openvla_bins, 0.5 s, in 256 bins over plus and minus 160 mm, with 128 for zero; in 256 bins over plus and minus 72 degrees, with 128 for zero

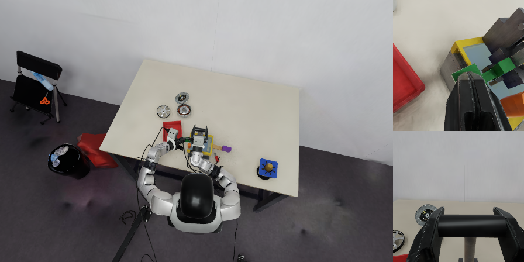R 21 -20 1098, 13 -96 24, 99 13 -3, 52. L -67 44 1209, 67 -29 68, 74 33 -59, 0. Camera 1193, 2 -48 -88

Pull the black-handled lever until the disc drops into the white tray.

128 128 127 129 128 129 236 128 128 128 128 128 128 1
